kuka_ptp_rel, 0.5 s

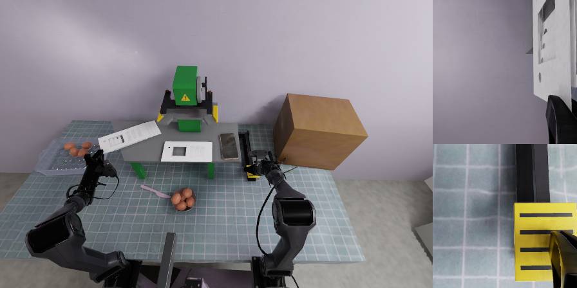R joints 0 98 -61 7 26 -6, 416 -288 86, 47 1 -88, 2 -100 -1, 0. L joints 29 89 -42 34 -52 69, 425 444 205, 100 10 -2, -2 0 -100, 2. Camera -69 -65 893, 63 -2 -78, 0 -100 3

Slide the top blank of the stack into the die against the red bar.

L: PTP_REL {A1 -1.80, A2 -17.10, A3 3.32, A4 21.73, A5 2.53, A6 -21.49}
L: GRIP(0.0)
